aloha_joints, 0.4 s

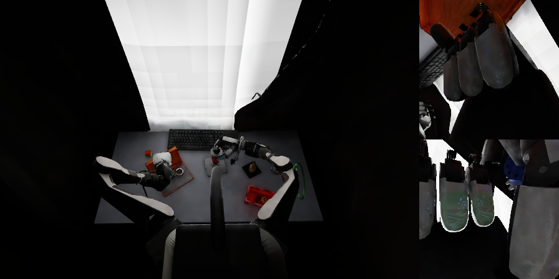R joints -45 -87 113 -44 64 46, 415 -7 129, -65 73 20, -75 -66 0, 21, tips 37 94 75, 40 49 83, 18 74 8, 34 71 -5, 48 69 -18. L joints 54 -44 29 -79 -68 105, 345 248 84, 17 -45 -88, 94 34 1, 38, tips 29 -101 90, 32 -40 97, 16 -73 20, 28 -76 2, 48 -71 -4. Camera -169 15 1170, 55 1 -83, 2 -100 0
[0.949, -0.764, 0.500, -1.383, -1.194, 1.838, 0.40, 0.029, -0.101, 0.090, 0.032, -0.040, 0.097, 0.016, -0.073, 0.020, 0.028, -0.076, 0.002, 0.048, -0.071, -0.004, -0.782, -1.519, 1.968, -0.765, 1.113, 0.797, 0.22, 0.037, 0.094, 0.075, 0.040, 0.049, 0.083, 0.018, 0.074, 0.008, 0.034, 0.071, -0.005, 0.048, 0.069, -0.018]

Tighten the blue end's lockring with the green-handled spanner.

[0.955, -0.911, 0.508, -1.569, -1.469, 1.858, 0.38, 0.029, -0.100, 0.090, 0.032, -0.041, 0.096, 0.016, -0.073, 0.020, 0.028, -0.076, 0.002, 0.048, -0.071, -0.004, -0.782, -1.519, 1.968, -0.765, 1.113, 0.797, 0.10, 0.037, 0.094, 0.075, 0.040, 0.049, 0.083, 0.018, 0.074, 0.008, 0.034, 0.071, -0.005, 0.048, 0.069, -0.018]
